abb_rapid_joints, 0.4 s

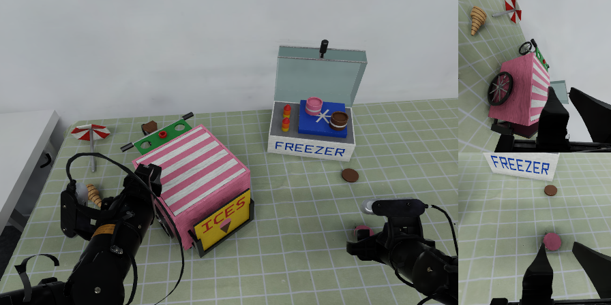R joints 22 89 -15 44 -24 -26, 279 -254 41, 64 0 -77, 0 -100 0, 55. L joints -52 73 -26 -74 -48 -25, 309 157 210, 94 -9 -32, 27 -36 89, 32. Camera 17 9 606, 66 3 -75, 0 -100 -5
T_ROB_R: MoveAbsJ [22.2,88.5,-15.3,44.0,-23.6,-25.9], vmax, fine, tool0;
T_ROB_R: g_MoveTo 54.8;
T_ROB_L: MoveAbsJ [-52.4,73.1,-26.2,-74.2,-47.7,-25.3], vmax, fine, tool0;
T_ROB_L: g_MoveTo 31.7;

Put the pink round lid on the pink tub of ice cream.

T_ROB_R: MoveAbsJ [22.8,87.9,-14.7,43.7,-23.5,-25.9], vmax, fine, tool0;
T_ROB_R: g_MoveTo 55.7;
T_ROB_L: g_MoveTo 32.2;
